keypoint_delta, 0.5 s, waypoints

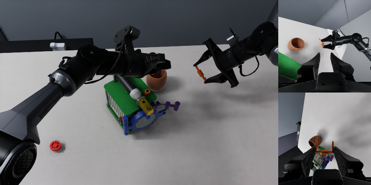R 208 591 512, -55 81 21, 55 54 -63, 59. L 61 498 452, 80 46 38, 58 -73 -36, 32. Camera 719, 0 81 59, 100 0 0

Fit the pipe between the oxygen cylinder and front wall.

R460476464501491491424441524 L500500500497503502503497498
